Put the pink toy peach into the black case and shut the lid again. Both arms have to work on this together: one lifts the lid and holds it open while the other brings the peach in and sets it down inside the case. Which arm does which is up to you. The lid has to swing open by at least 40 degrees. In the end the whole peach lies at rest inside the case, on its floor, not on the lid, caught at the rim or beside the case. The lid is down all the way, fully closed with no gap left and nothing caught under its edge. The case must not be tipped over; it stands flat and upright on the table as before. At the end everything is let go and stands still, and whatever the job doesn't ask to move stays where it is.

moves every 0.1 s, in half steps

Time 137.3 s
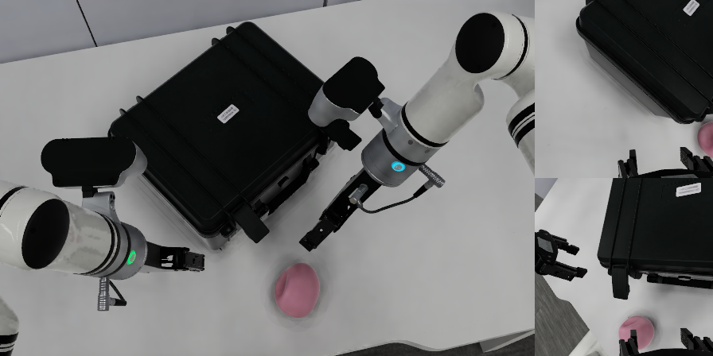C565 R514682318458589481551541576062e564605284 L467681307519596519598482497062e437615242

R508496503504502501487 L511502498502502502500
R513492506508504499487 L523506496504504503500
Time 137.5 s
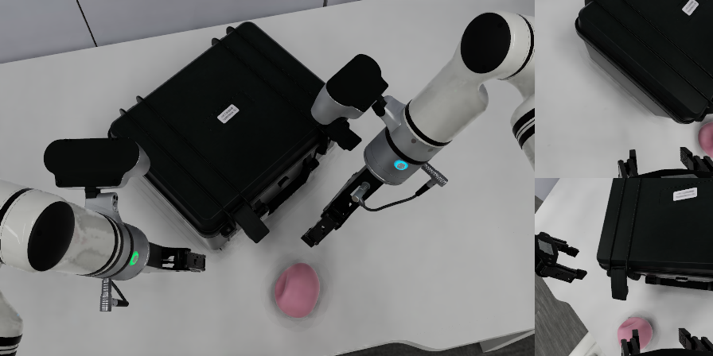C565 R515681320457589484552539576054e564606283 L468681307518596519598483496062e438615242

R517492505511506498492 L531508496504504503500
R516492503510504500500 L529506495504504503500e485494503
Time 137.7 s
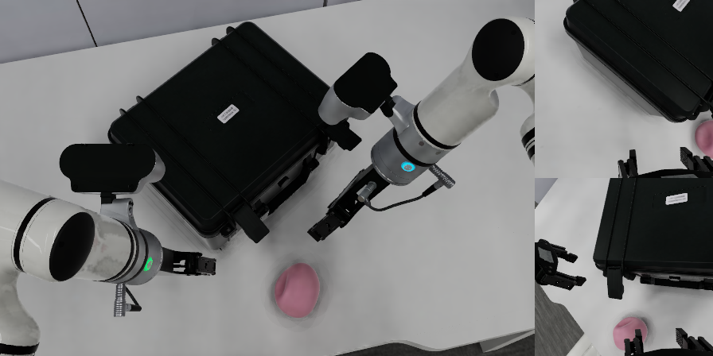C565 R516680321457590488553536577050e566608280 L471682306517596520599484495062e438616242

R512496500e526510489 L523504498e472488507
R509496504504504499500e530506493 L516504501506504503500
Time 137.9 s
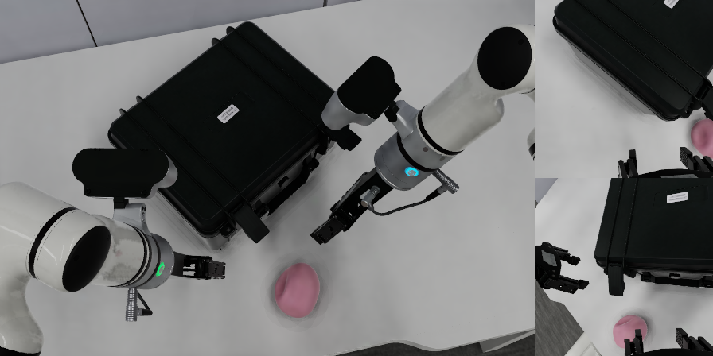C565 R517679320457590489554534577050e568610279 L473683306516596521599485493062e436615242

R516490515510506500500 L522504500505504505500
R518490515512506500500 L531506496503504505500e496494509
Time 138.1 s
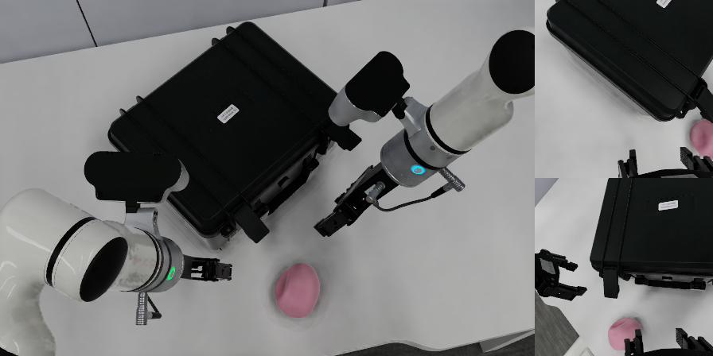C565 R519678322457590495555531577050e570611277 L476684305515596522599487492062e437615242

R516492511511506498500 L531506496506504503500e490492512
R513492508509504498500 L529504499506508503500
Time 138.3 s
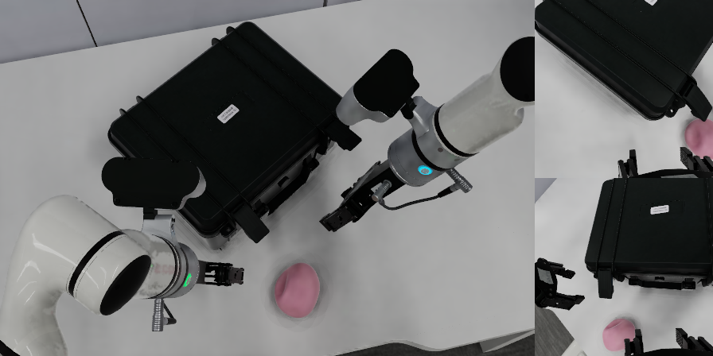C565 R520677323458591498557528577050e571612276 L478684305514596523599487491062e436614243

R511492508508504499500e532504492 L527504499505506505500
R511494508508504499500e538502495 L524504500504504503500
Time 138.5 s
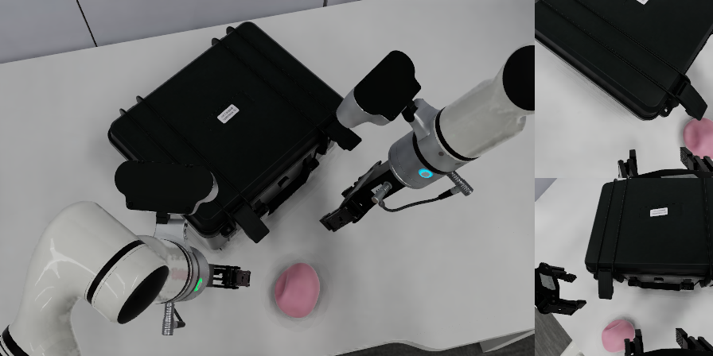C565 R520676324458591502558526577050e574612274 L481685304513596525599490489062e437614244

R517492517510506500500 L527504499504504503500e495490517
R514490521510506500500 L527504499506504503500e492486523
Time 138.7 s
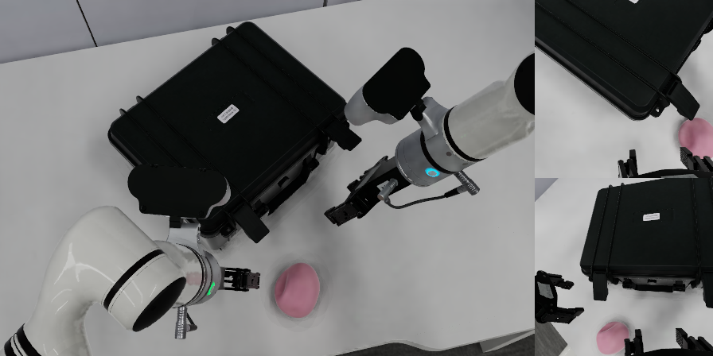C565 R522675326458590506560523577050e576613273 L484686304512596526599491488062e437614245

R511490518510506500500 L529504497505508505500
R511490518511506498500e525498496 L529504497505506505500
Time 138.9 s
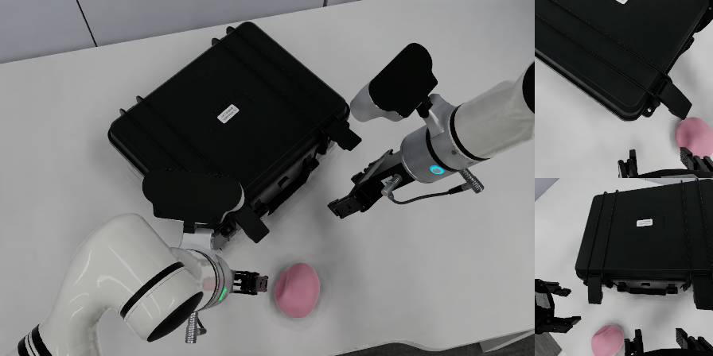C565 R523674327458590509561521577050e577613273 L485686304511596527599492486062e437613246

R509492516511504498500e529496497 L533504498506504503500
R514488523510504500500 L531506498504504503500e506488523
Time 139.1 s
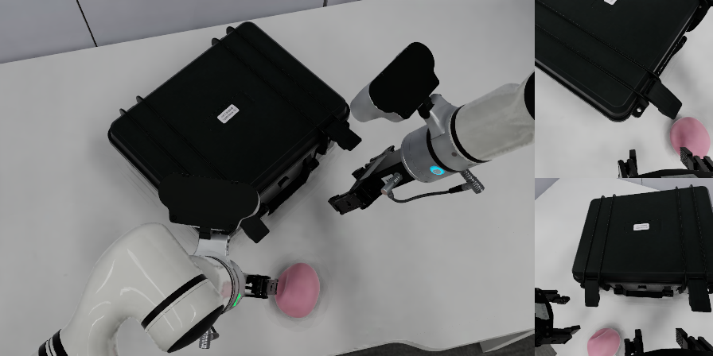C565 R523673329458590514562517576050e580613272 L489687303510595528599494485062e439613247

R511492518508506499500 L525504498504504503500e497482530
R507492518508506499500 L522502500505506505500
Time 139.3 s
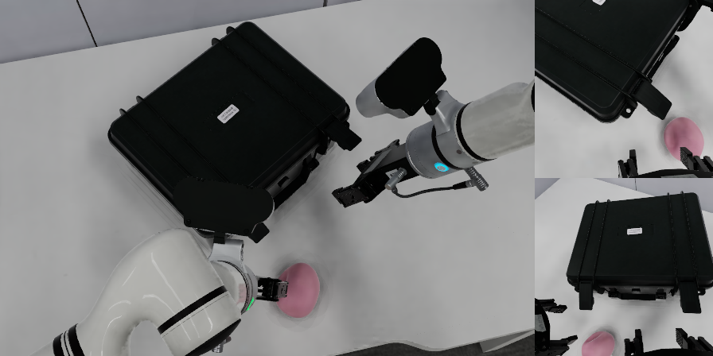C565 R524672331459589517564515575050e581613272 L491687303509595529598496483062e440612250

R506492521510504500500e518496499 L525506498505506505500
R504492521510504500500e522494502 L531506496504506503500
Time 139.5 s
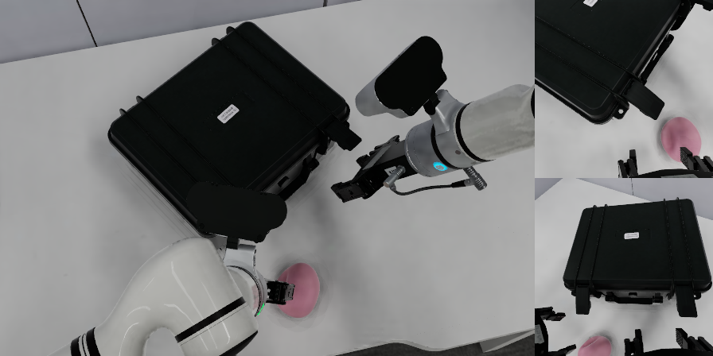C565 R524672332459589520565513575050e582613271 L493688303508595530598497482062e441612250

R510490524511506498500 L527504497504504503500e512486525
R506490521509504498500 L527502499e509482530
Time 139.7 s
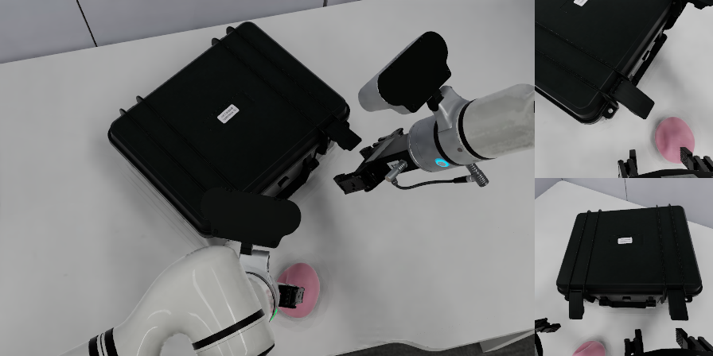C565 R525670335460588525566509574050e583613271 L497689302508595531598498481062e443611253

R503492517506502499500 L522502500504506503500
R503494515506504499500 L519504497504504503500
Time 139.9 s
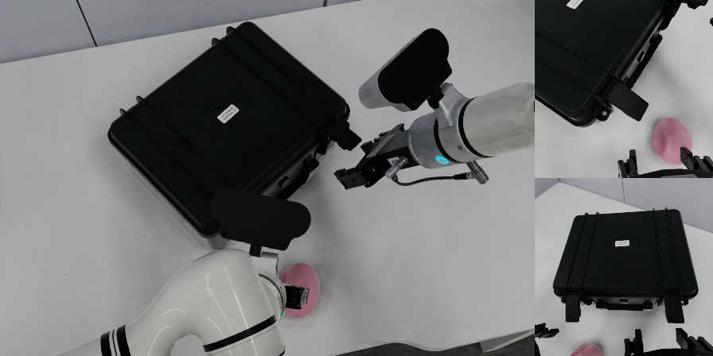C565 R525670337460588527567508574050e584612271 L498689302507594532598500480062e444610254

R503492517508504499500e516494503 L521504498504504503500
R502496511e520492504 L516502499e505482525
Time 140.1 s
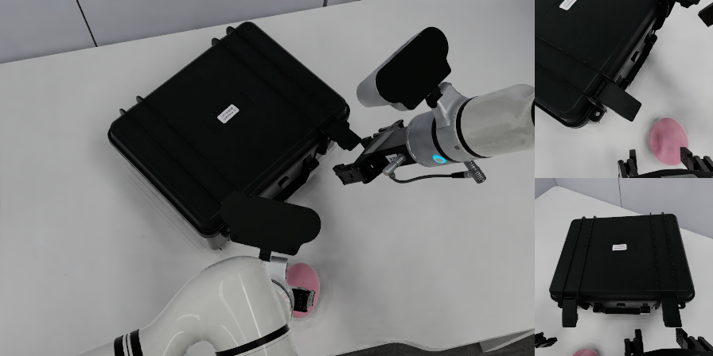C565 R525669338461587529568506573050e585612271 L500690301507594533598501479062e445610255

R506494513504502499500 L514500499e502478531
R504496513504502499500 L512500502504504503500
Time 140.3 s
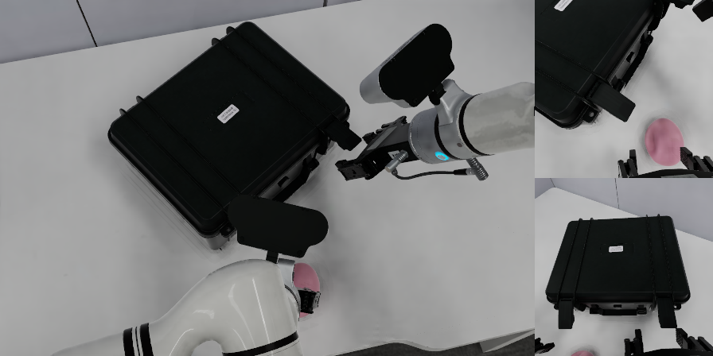C565 R526669339461587531569505572050e585612272 L501690301506594534598501478062e446608258

R500496512504502499500 L512502500
R500496510504502501500 L513502498
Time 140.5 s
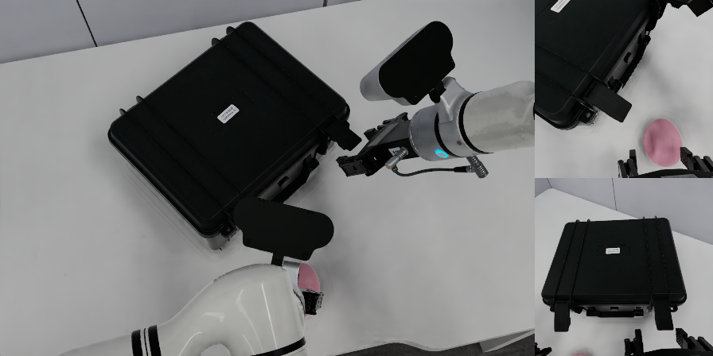C565 R526668341462586532569504572050e586612272 L502690301506594534598502478062e447608258

R498496510e509494504 L510502500502502500500e506482521
R499496508504500501500e511494504 L513500498e507478528
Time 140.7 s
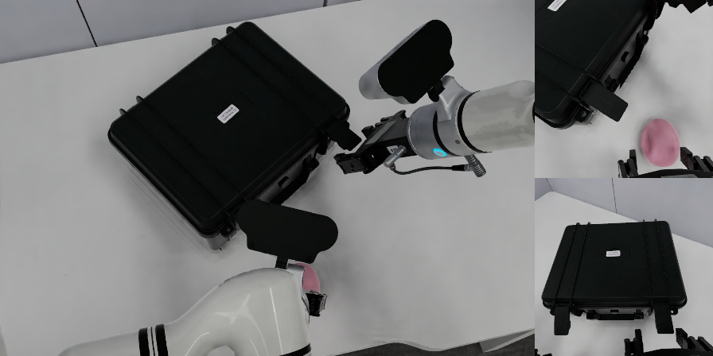C565 R525668341461586533569504572050e586611272 L503690301506594535598502478062e447606260

R502496509 L510500502502504502500
R502496509504502499500 L508502501
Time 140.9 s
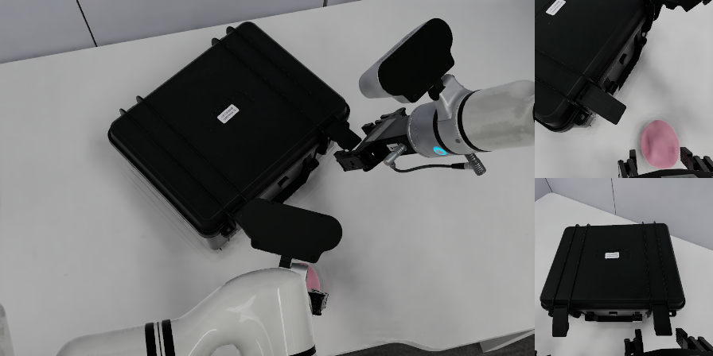C565 R525668342461586534569503572050e587611272 L504690301505593535597503477062e448605261

R503498507 L509502498
R501498506 L509500498502502500500e507484518
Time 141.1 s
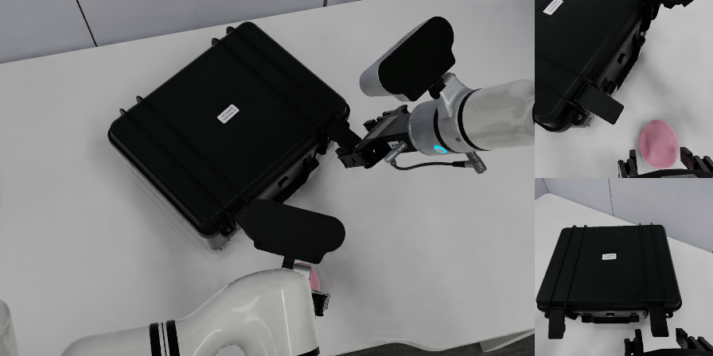C565 R526667343462585536570501571050e587611272 L504691301505593535597503477062e449605262

R499498504 L509500498e506480521
R499498504502502500500 L506498501
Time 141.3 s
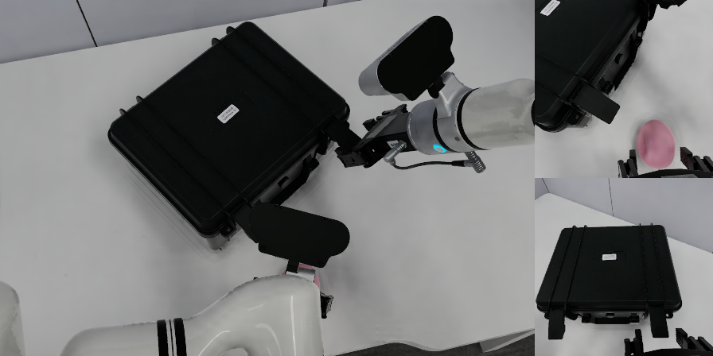C565 R526667343462585536570501571050e587611272 L505690301505593536597503477062e449603264

R501498506 L506500501500502502500
R501498506e509494504 L506502499
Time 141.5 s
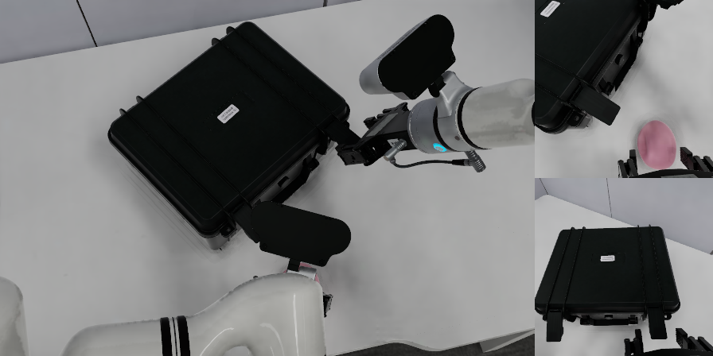C565 R526667344462585537571501571050e587611272 L505691301505593536597504476062e450603264

R499498504502500498500e509494506 L509500498
R503498507 L507500497502502500500e506486513
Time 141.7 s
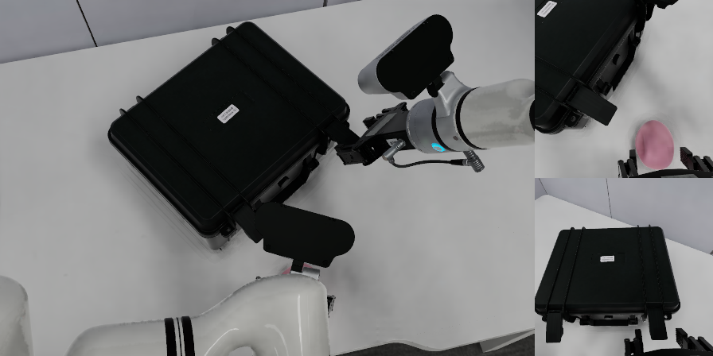C565 R525667344462585537571501571050e588610273 L506691301505593536597504476062e451602265

R501498506504502501500 L506500499e507482516
R501498506 L506500501
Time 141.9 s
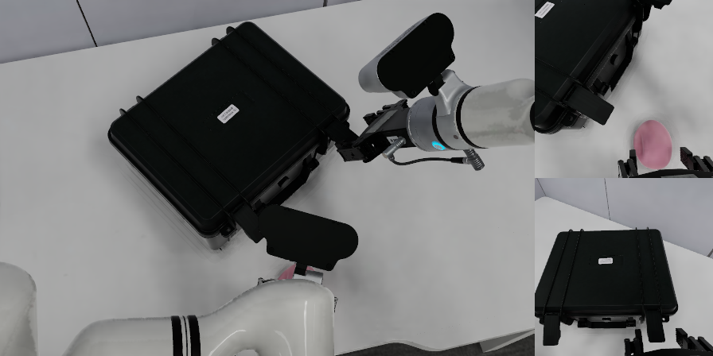C565 R526667345462584539571500570050e588610273 L507691301505593536597505476062e451601266

R501500504 L506500501
R499498504 L507502497
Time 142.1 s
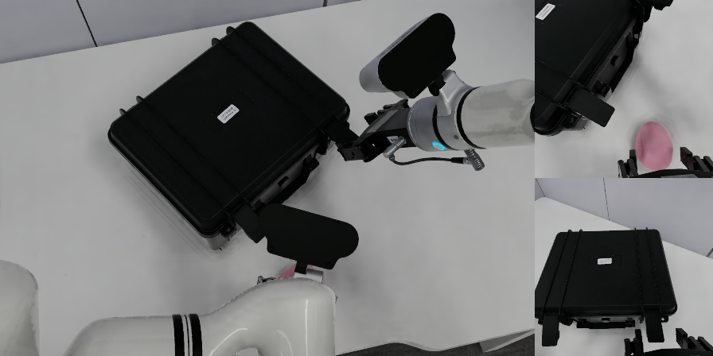C565 R526667345462584539571500570050e588610272 L507691301504593537597505476062e452601266

L507502497
L504500499e503492507
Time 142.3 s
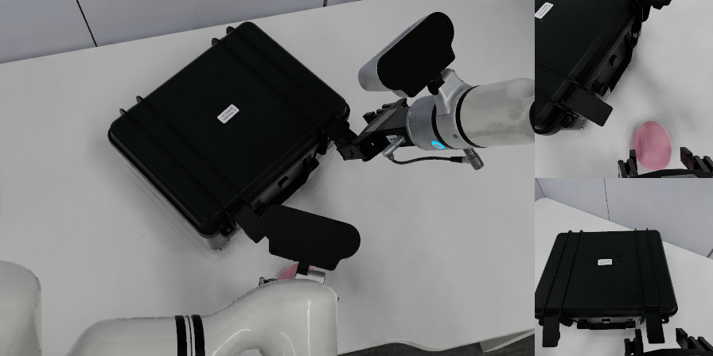C565 R525666345462584539571500570050e588610273 L507691301505593536597505476062e452601266

Le503492507
hold
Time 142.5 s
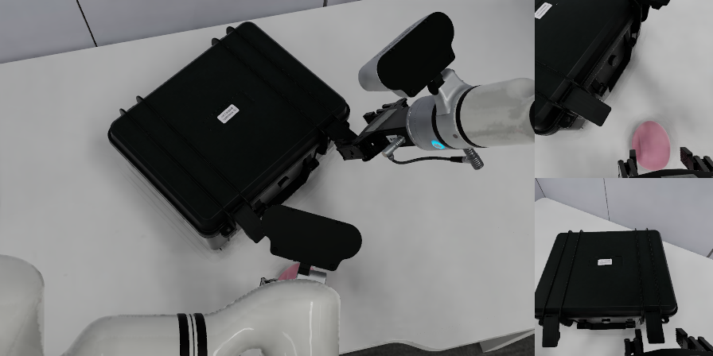C565 R525666345462584539571500570050e588610273 L507691301505593536597505476062e452600267

hold
hold
R498510502 L499512504
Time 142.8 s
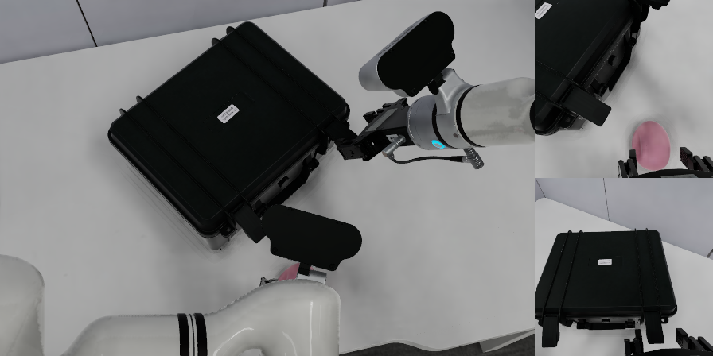C565 R526667346462584539571500570050e588610273 L507691301505593536597505475062e452600267

R495520503 L501522508500502500500
R494524501 L499528508
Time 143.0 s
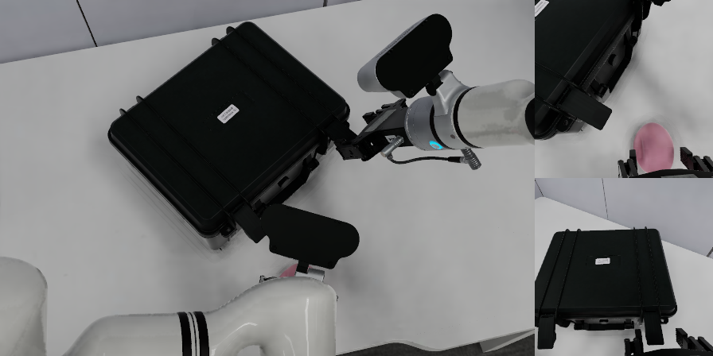C565 R525669346462584539571500570050e587611273 L507694302505593536597505475062e453600267

R494516499 L501518504
R494516499 L501518504
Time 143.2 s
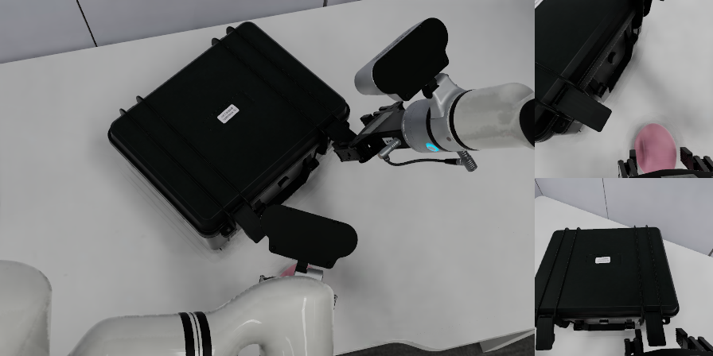C565 R525670347462584539571500570050e587611272 L507696303505593536597505475062e453601266

R494522501 L503524507
R494526501 L502528509
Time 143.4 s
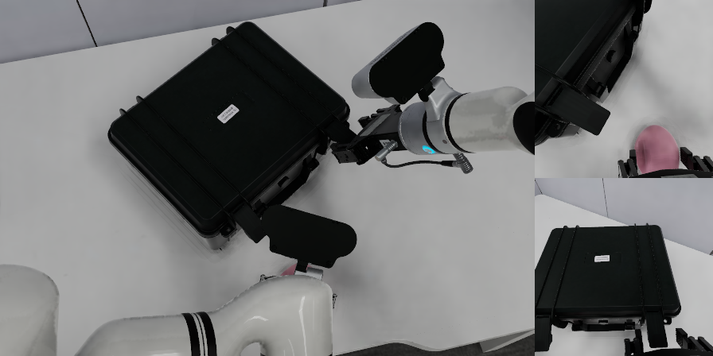C565 R525672347462584539571500570050e586611272 L507698304505593536597505475062e454602266

R494516501 L501518504
R494516501e505496505 L501518504
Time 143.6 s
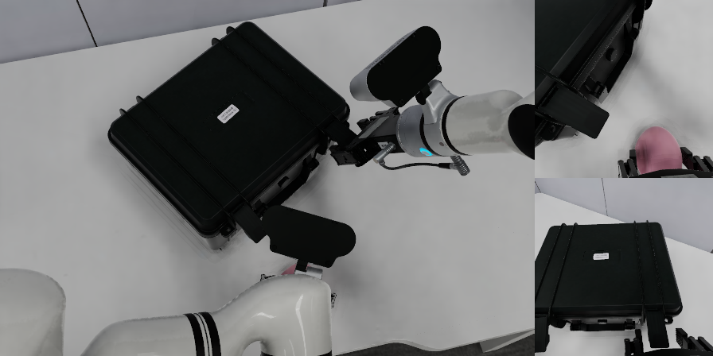C565 R524674347462584539571500570050e586611272 L507700304505593536597505475062e455602265

R491520502e505494507 L502522509
R499512504502500498463 L501514504500502500468
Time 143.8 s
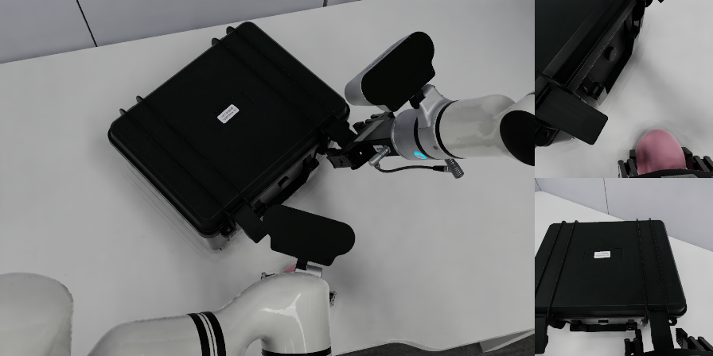C565 R523676347462584539571500570050e586611273 L507702305505593537597505475062e456603265

R500502502502500498463 L500506500500502500468
R500500500500500500476 L498502498500500502476
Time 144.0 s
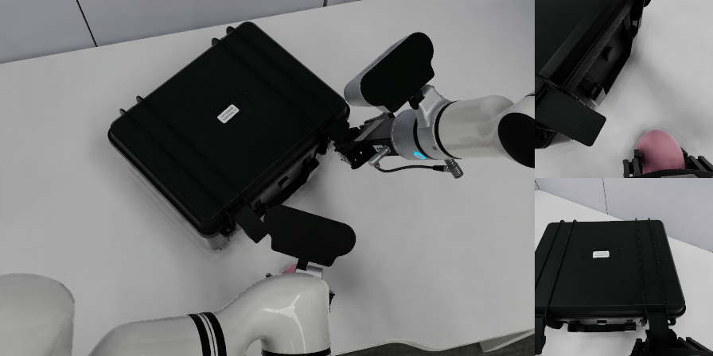C565 R524676348463584539571499570022e586611273 L508702305505593537596505474050e456603264

R498500500500500500491 L500502498500500502480
R498500498500500500491 L498502498500500500481
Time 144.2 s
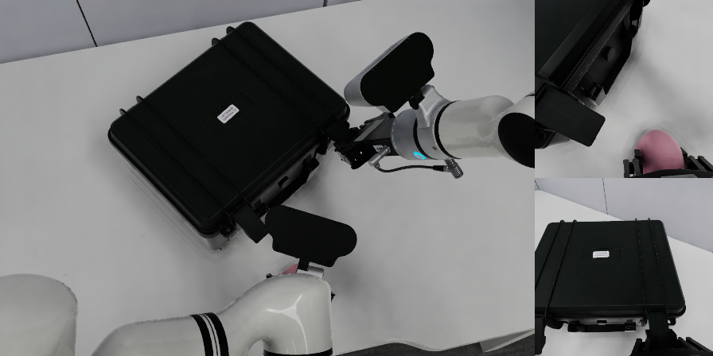C565 R524676348463584539571499570022e586611273 L508702305505593537596505474049e457603264

R498500498500500500491 L498500498500498500481
R496480501498500498490 L498482500
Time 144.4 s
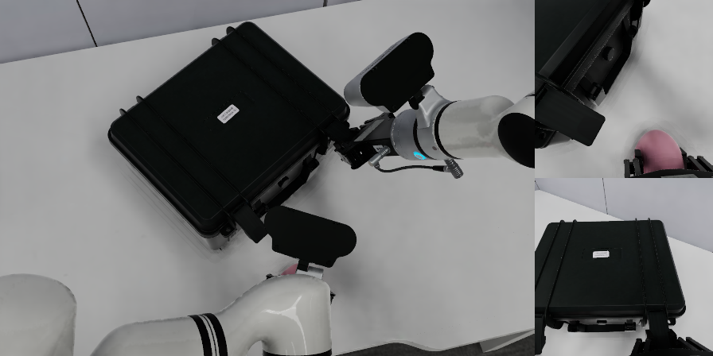C565 R524676348463584539571499570022e586611273 L508702305505593537596505474048e456603264

R495462503496500497490 L498464500502502502490
R487432514495498495490 L496446509506508513490
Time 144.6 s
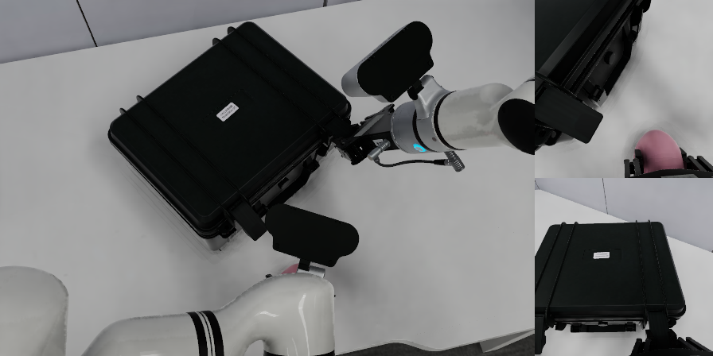C565 R523671347465586537572500570022e585609277 L507698305503593537596508473048e456601266

R482414519493498493490 L494436513512512523490
R475406528494498491490 L495434515514516525490
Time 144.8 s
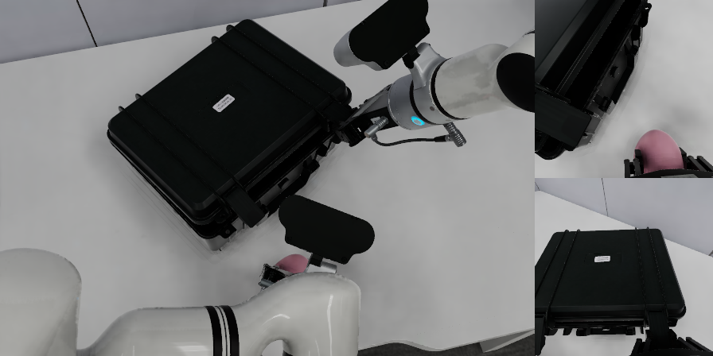C565 R522665348467588534572500570022e584605281 L506693306498592540594515470048e458599268

R470408533494498491490 L495440515514518525490
R465410538494498491490 L485440526514516525490
